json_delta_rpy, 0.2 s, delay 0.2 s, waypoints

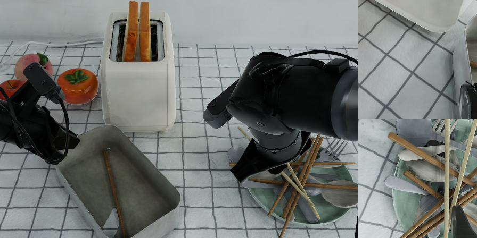R 375 -134 107, 38 -34 -86, 42 -76 49, 16. L 452 200 56, 41 -53 -74, -79 -61 0, 2. Camera 12 30 520, 73 -2 -68, -1 -100 2

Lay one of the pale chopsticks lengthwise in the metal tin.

{"right": {"position": {"x": 5.0, "y": -5.0, "z": -25.0}, "rotation": {"roll": 0.0, "pitch": -0.4, "yaw": -0.3}, "grip": 0.23}, "left": {"position": {"x": 0.1, "y": 0.9, "z": 0.0}, "rotation": {"roll": 0.4, "pitch": -0.1, "yaw": -0.4}, "grip": 0.00}}
